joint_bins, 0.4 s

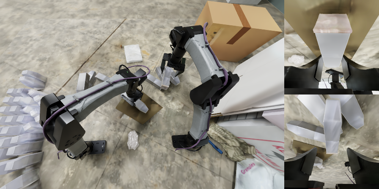R joints 10 135 139 -89 3 29, 430 -221 144, 11 -3 -99, -32 -95 0, 87. L joints -44 119 96 -67 0 -91, 259 8 71, 0 1 -100, 72 -69 -1, 49. Camera 96 -5 613, 37 -5 -93, -6 -100 3

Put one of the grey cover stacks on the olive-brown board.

127 124 107 147 129 129 255 128 134 126 134 129 128 103
